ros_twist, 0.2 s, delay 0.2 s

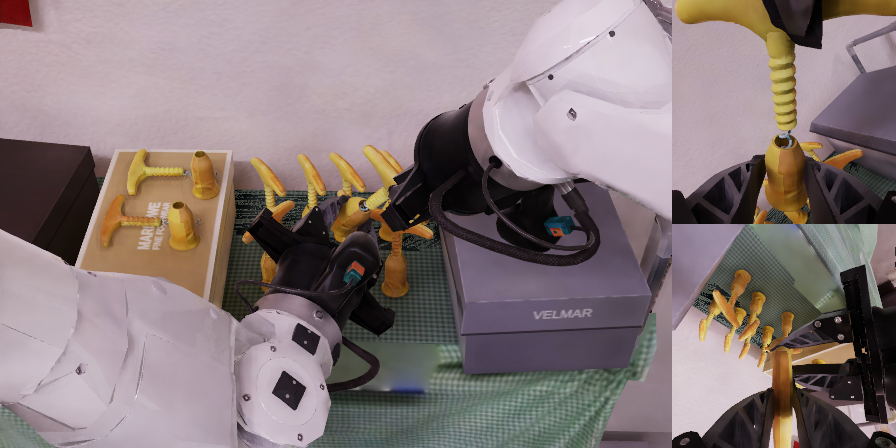R 522 -25 277, 48 43 -76, -73 67 -8, 13. L 562 13 203, 95 -29 -11, -30 -76 -58, 28. Camera 14 5 728, 71 3 -70, 3 -100 -2

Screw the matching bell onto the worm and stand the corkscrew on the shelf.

right_twist: {linear: {x: 0.011, y: 0.011, z: -0.024}, angular: {x: 0.01, y: 0.00, z: -0.01}}
right_gripper: {position: 0.000}
left_twist: {linear: {x: -0.001, y: -0.002, z: 0.001}, angular: {x: 0.00, y: 0.00, z: 0.00}}
left_gripper: {position: 0.000}
